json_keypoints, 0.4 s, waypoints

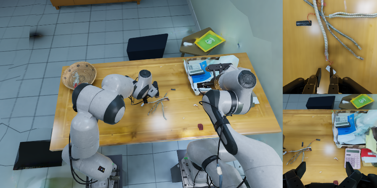R 351 -356 396, 48 1 -88, 1 -100 -1, 89. L 456 -7 57, 0 1 -100, -100 -3 0, 23. Camera -130 39 1227, 48 -2 -88, -7 -100 -2
{"right": {"points": [294.0, -357.3, 501.3, 351.1, -301.7, 396.3, 351.7, -410.9, 395.6]}, "left": {"points": [456.0, -7.4, 177.3, 434.5, -7.2, 57.3, 477.8, -6.0, 57.4]}}

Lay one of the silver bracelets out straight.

{"left": {"points": [455.6, -30.8, 152.8, 434.1, -31.8, 32.8, 477.5, -28.4, 32.9]}}
